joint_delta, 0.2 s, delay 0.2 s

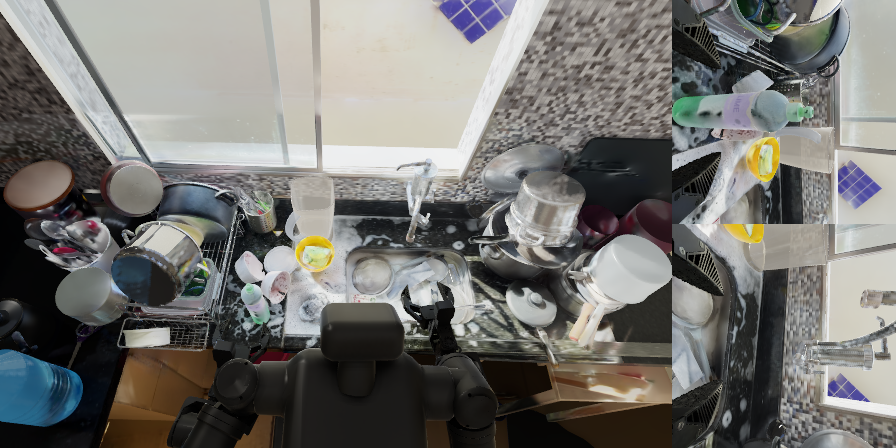R joints 45 -10 -7 -148 -11 23 3, 378 -237 280, 95 12 -28, 13 -99 1, 95. L joints 88 21 21 -150 25 -11 5, 242 294 293, 94 -8 -34, -9 -100 0, 95. Camera -119 48 1413, 53 -1 -85, 2 -100 2

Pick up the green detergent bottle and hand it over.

L423542500486529586538500
